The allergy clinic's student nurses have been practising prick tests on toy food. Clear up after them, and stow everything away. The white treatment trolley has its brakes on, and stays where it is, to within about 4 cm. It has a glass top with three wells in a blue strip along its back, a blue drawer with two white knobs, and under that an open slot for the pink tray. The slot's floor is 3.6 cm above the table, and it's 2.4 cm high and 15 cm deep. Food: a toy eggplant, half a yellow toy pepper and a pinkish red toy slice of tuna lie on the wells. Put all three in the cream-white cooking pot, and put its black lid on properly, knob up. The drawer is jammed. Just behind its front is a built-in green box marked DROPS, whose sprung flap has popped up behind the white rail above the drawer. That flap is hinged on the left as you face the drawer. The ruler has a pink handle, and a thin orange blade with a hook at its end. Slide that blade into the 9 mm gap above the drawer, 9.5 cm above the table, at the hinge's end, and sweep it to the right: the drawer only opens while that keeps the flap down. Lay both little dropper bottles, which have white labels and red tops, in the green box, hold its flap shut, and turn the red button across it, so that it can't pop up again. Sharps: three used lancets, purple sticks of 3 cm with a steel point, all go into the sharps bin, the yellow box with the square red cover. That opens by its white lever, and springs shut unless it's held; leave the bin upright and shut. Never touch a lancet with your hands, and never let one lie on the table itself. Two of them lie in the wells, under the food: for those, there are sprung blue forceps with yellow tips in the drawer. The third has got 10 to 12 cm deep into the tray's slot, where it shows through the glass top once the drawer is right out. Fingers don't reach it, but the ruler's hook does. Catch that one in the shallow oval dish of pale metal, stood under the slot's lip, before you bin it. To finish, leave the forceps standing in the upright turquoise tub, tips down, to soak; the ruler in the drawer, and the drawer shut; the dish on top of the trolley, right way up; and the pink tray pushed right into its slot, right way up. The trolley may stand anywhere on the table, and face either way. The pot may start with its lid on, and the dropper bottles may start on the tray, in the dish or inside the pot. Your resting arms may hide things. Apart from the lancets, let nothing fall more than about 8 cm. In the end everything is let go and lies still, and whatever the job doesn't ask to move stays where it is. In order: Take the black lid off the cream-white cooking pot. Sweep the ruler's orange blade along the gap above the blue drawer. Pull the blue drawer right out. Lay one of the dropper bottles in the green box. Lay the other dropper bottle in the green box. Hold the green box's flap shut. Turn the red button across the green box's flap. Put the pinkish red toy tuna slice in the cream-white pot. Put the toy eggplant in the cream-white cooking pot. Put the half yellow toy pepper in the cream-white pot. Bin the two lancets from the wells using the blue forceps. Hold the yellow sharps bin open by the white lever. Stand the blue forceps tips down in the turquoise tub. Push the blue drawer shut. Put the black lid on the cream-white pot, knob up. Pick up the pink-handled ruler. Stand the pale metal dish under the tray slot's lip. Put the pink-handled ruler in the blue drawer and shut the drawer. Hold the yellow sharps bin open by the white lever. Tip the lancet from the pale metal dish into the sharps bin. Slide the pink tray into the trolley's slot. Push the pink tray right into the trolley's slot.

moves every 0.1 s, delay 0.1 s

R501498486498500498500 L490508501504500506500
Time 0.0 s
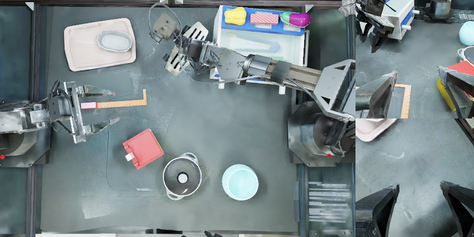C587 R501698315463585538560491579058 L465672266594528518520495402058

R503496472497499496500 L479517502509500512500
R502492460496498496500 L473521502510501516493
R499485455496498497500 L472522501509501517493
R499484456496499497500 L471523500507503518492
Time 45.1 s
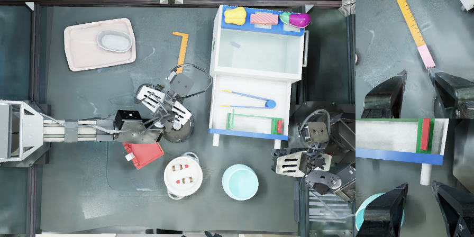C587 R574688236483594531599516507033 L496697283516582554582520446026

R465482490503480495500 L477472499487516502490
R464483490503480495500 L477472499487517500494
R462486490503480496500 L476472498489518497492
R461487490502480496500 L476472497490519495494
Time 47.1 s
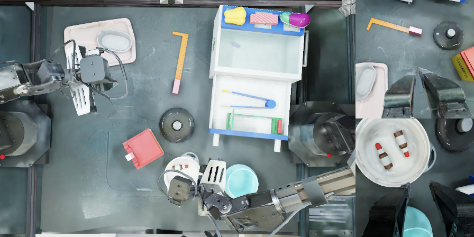C587 R519694222482594528515475596026 L466666281564576513518501402000

R478503495500488500500 L501505500499500501500
R478503495500488500500 L500505500
R481499497499493502500 L500505500
R483497497499494502500 L500504500
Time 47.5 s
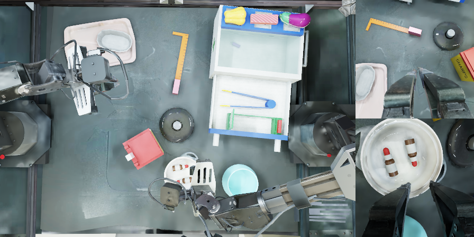C587 R515699221482595527501473596026 L466666281564576512518501402000

R483496497499493502500 L500504500
R484495496499493502500 L500503500
R484494497498494503500 L500503500
R485494497498495502500 L500502500
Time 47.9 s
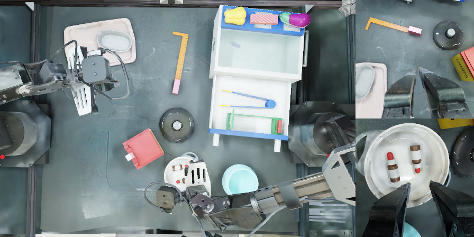C587 R513701220481595527493472596026 L466667281563576512518501402000

R485494497498495502500
R486494497499496502500
R488491497498498503500
R489489497498499504500
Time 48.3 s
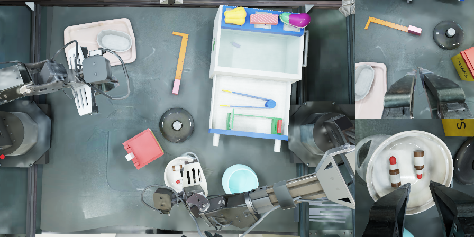C587 R511703220482595526486471595026 L466667281563577512518501402000

R490488498498500504500
R491488498498500504500
R491488498498500504500
R491488498497500504500
R493489498498500503500
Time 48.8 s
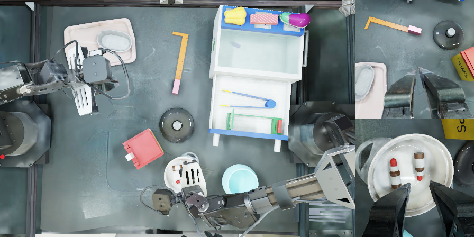C587 R510703220480595526486472595026 L466667281563577512518501402000

R495490499498500503500
R497493499
R499496499
hold
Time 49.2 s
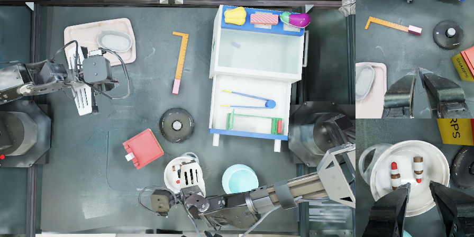C587 R509701219478595524487473595026 L466667281563577512518501402000

hold
hold
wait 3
R500511503501501499500
R498518505501500498500
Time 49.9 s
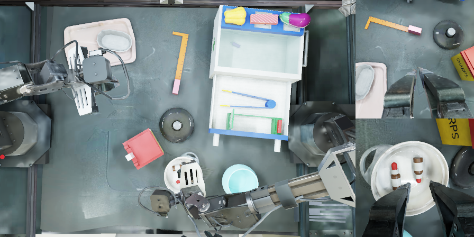C587 R508700219478595524487473595026 L466667281563577512518501402000

R499519506
R499520506
R500521506
R501522505501500497500
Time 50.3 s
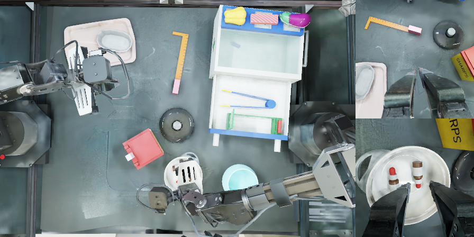C587 R506704221477595523487473595026 L466667281563577512518501402000

R502519505501501497500
R503518505501501497500
R502516504
R501516504
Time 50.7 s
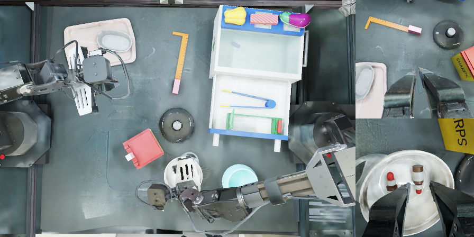C587 R506708221478595523487473596026 L466667281563577512518501402000

R501516504
R500514504
R501512503
R502509502
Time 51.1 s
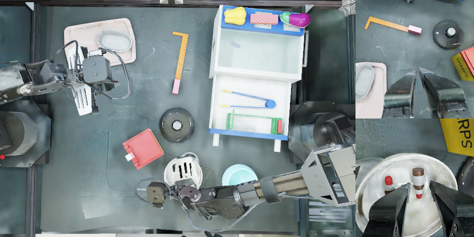C587 R505710222479595524487473596026 L466667281563577512518501402000

R503508502
R502507502
R502507502
R502507502
R501505500
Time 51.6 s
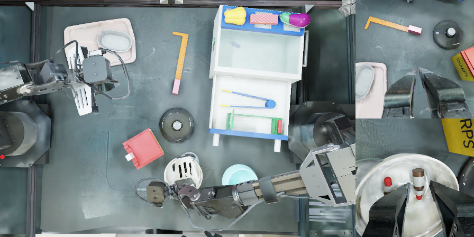C587 R506711222480595524487473595026 L466667281563577512518501402000

R501503501
R501502501
hold
hold
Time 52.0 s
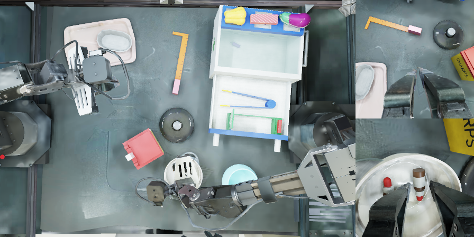C587 R506712223480595524487473595026 L466667281563577512518501402000

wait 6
R500500500500500501474
R500500500500500501474
R501500500500499500484
R501500500500499500484
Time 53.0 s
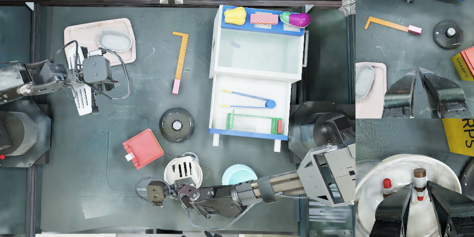C587 R506712223479595524488473595017 L466667281563577512518501402000

R501500500500499500484
hold
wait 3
R500485497
R500470495500500502490
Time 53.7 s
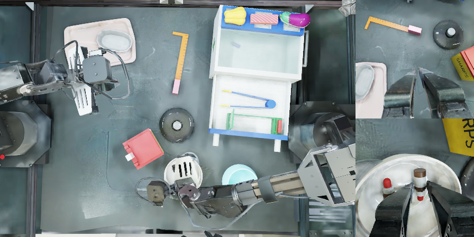C587 R506712223480595524487473595017 L466667281563577512518501402000

R500458494
R499453491498500503490
R505456491497500505490
R510457493496501507490
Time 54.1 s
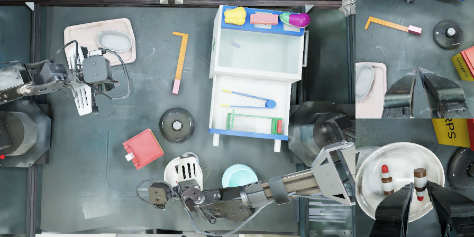C587 R508700223479595524488473596017 L466667281563577512518501402000

R517460496495502508490
R522464499495503507490
R524466501495503507490
R526468502495503507490
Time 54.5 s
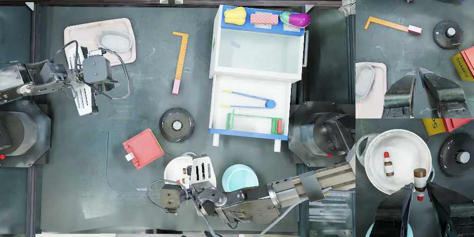C587 R514689223473594521492476597016 L466667281563577512518501402000

R527472505495503508490
R529477507495502508490
R529483512495502507490
R530487515495502507490
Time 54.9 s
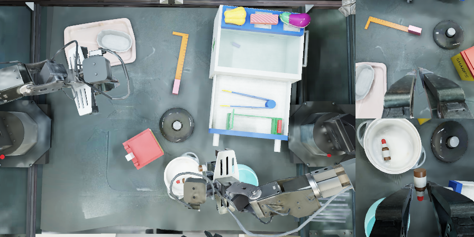C587 R526679227465592516497482598016 L466667281563577512518501402000

R530492519495503507490
R529496522495504507490
R528500524495504507490
R527503525495504506490
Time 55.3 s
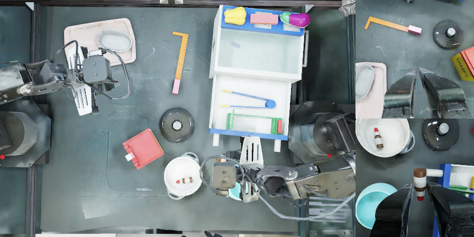C587 R537676234457589512502488599016 L466667281563577512518501402000

R525505526495504506490
R524506527496503506490
R520508528495503506490
R518510531495503506490
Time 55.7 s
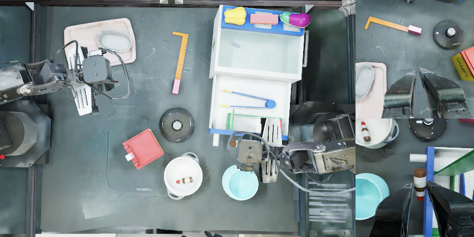C587 R545677243450586509506493600016 L466667281563577512518501402000

R515515531495504506490
R512517528495504505490
R506514518496503503490
R502517509497503501490
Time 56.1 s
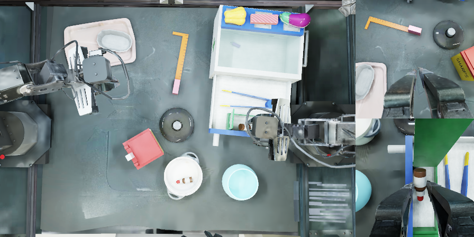C587 R552682255443582507510498599016 L466667281563577512518501402000

R500519502
R499521501498501498490
R499518501498500497490
R499516501
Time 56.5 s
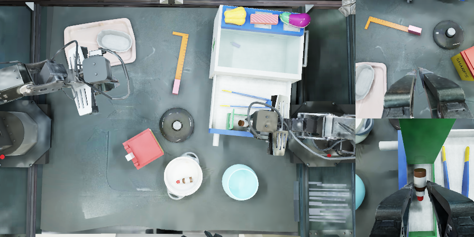C587 R552687256443582506510499599016 L466667281563577512518501402000

R499513500
R499513499
R498512499
R498513499
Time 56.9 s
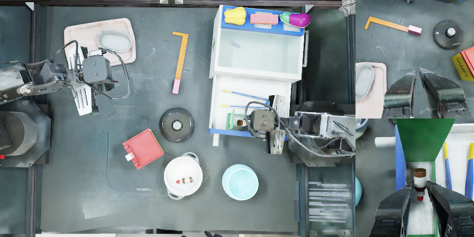C587 R552690256443582506510500599016 L466667281563577512518501402000

R499513499
R499510499
R499506499
R499505499
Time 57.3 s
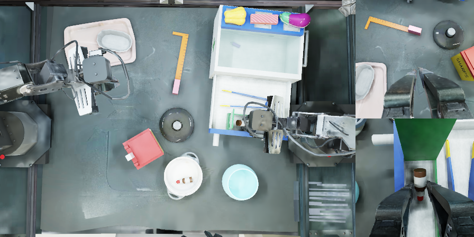C587 R552692256443582506511500599016 L466667281563577512518501402000

R499505499
R499504499
R499504499
R499503500
hold
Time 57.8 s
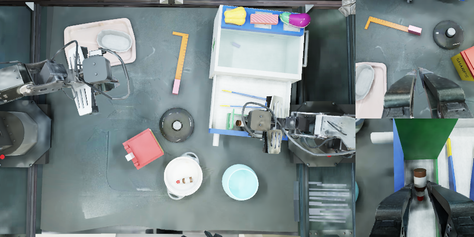C587 R552694256444583506510500599016 L466667281563577512518501402000

hold
hold
R499498500
R498498500
R498498500
R499498500
R499498500
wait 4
R500500500501501500514
R499500500500501501507
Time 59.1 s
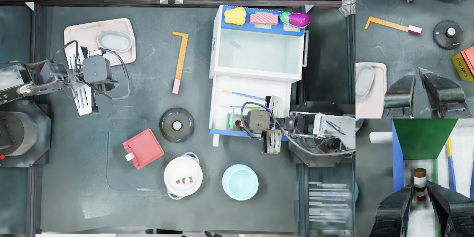C587 R552694256445583506511500599017 L466667281563577512518501402000

hold
hold
hold
hold
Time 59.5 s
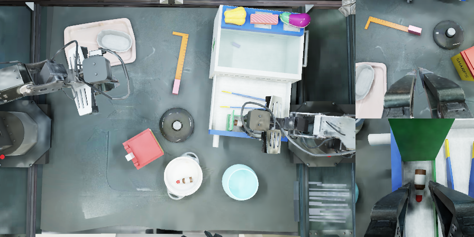C587 R551694256444583506511500599023 L466667281563577512518501402000

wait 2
R500486500
R500472500501500501500
R495462494500499500500
R494462487499498498500
R491469478497496495500
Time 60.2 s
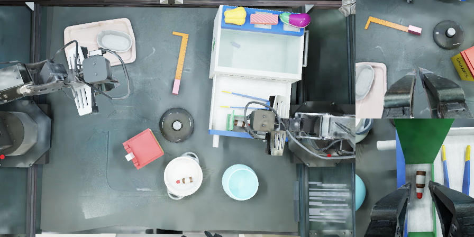C587 R551685254445583505511501599023 L466667281563577512518501402000

R489475472496495493500
R485480468496495492500
R483482467496495493500
R479484468497495494500
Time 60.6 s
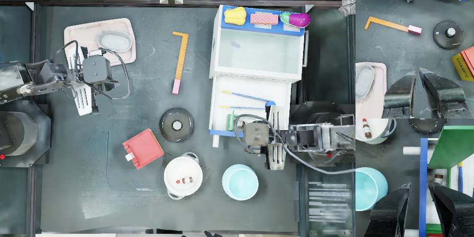C587 R548678244452588498505505600023 L466667281563577512518501402000

R476487470497496493500
R473491470496496493500
R472493470496496493500
R470496471495496494500
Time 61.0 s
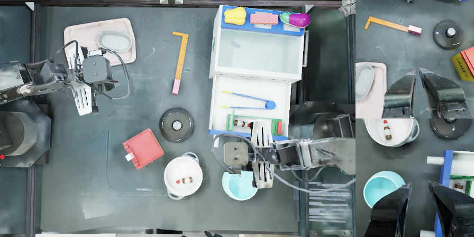C587 R539675233462592491499509600023 L466667281563577512518501402000

R470499472495496494500
R469504475495495494500
R470509477496495494500
R471515480496495494500
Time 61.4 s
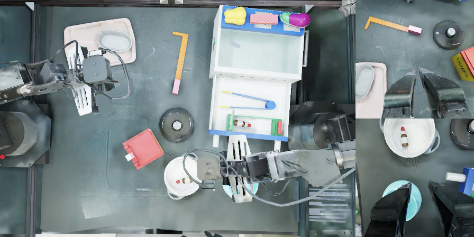C587 R528678224472595485496515599023 L466667281563577512518501402000

R472517481496495494500
R473521484495495494500
R474523487495495494500
R477522491495496494500
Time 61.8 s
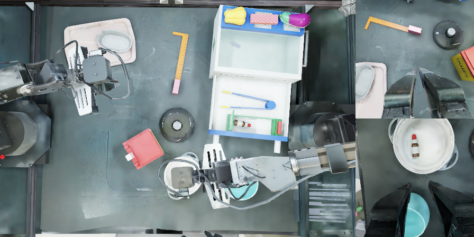C587 R521686218481596479491519598023 L466667281563577512518501402000

R479518495496497496500
R482513497497498497500
R488504498
R491502499498499499500
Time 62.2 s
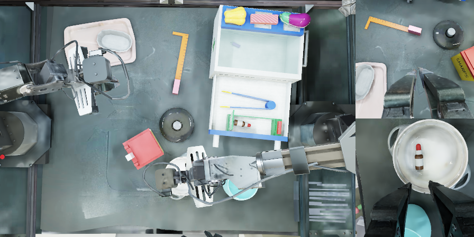C587 R515695216489596475489524597023 L466667281563577512518501402000

R491502500
R491502500498499500500
R492501501498499500500
R491499501498500500500
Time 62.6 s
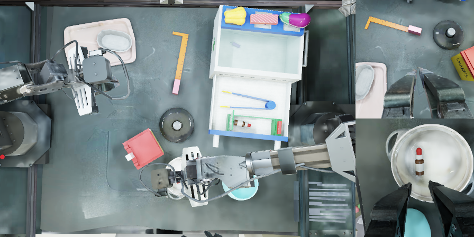C587 R513699215492596474488525596023 L466667281563577512518501402000

R492499501498500500500
R492498501498499500500
R492498501
R493496502
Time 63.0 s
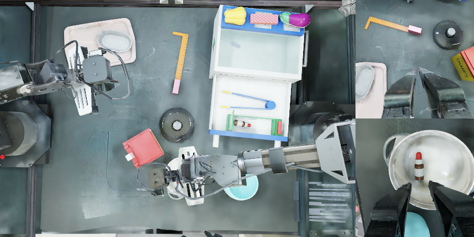C587 R512701214494596472488527596023 L466667281563577512518501402000

R495493501
R495491501
R495491502
R495491502
R495490502
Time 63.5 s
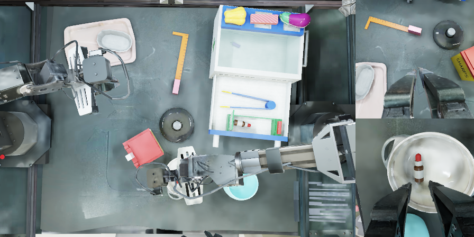C587 R511702214495596472487527595023 L466667281563577512518501402000

R497492501
R498493501
R498493500
R499495500
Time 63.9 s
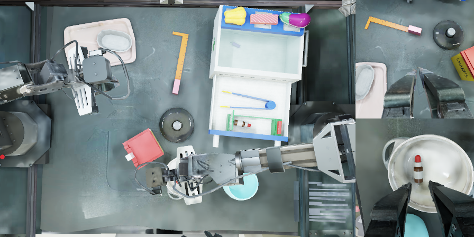C587 R511701215494596472487527595023 L466667281563577512518501402000

R499497500
hold
hold
hold
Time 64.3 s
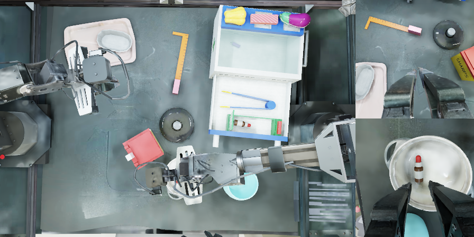C587 R511700215493596471487527595023 L466667281563577512518501402000

R501509498500500499500
R502518496
R502520496
R504524496500499497500
R507525495500499496500
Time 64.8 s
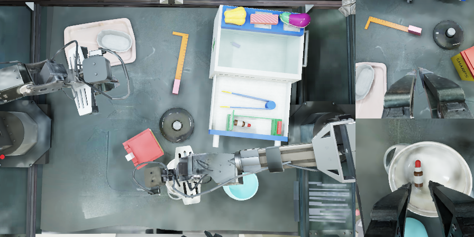C587 R509702214491595471487528595023 L466667281563577512518501402000

R508524494501499496500
R508521495501499497500
R508520494501499497500
R507519495501499497500
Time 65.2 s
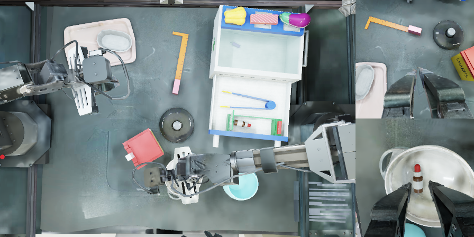C587 R508706213491595471487528595023 L466667281563577512518501402000

R508520494501499497500
R507519494500499497500
R507518494500499497500
R508516496501499497500
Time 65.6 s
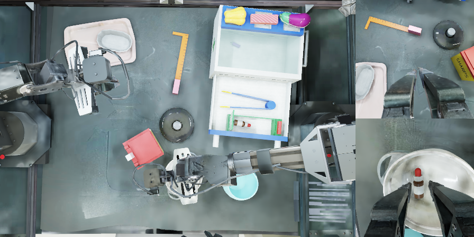C587 R508709212491595471488528595023 L466667281563577512518501402000

R508513496501499497500
R508512497501499497500
R508511497501499497500
R508511498501499497500
R508510498501499497500
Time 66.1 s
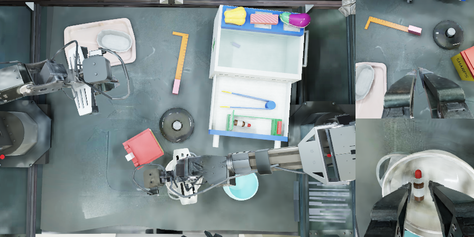C587 R508710212492595471487528595023 L466667281563577512518501402000

R507508498
R505506499
R503503500
R502502500
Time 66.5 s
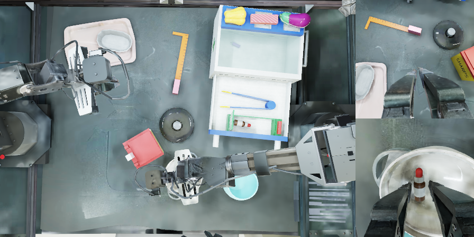C587 R510712212494596471487528595023 L466667281563577512518501402000

hold
hold
hold
R500500500500500500477
R500500500499500500477
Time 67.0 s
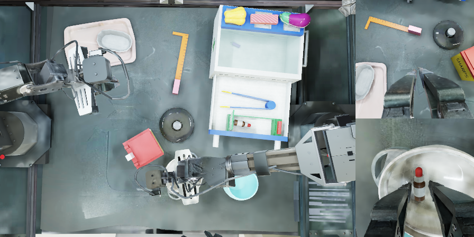C587 R510712212494596472487528595020 L466667281563577512518501402000

R500500500500500500484
R500500500500500500484
R500500500500500500484
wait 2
R498485502500500501490
R497470503499500502490
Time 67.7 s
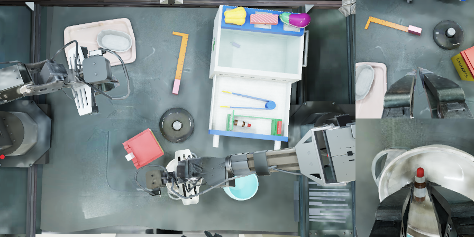C587 R510712212494596472487528595017 L466667281563577512518501402000

R497457505
R494450506499501504490
R500451508501503504490
R507454509502504504490
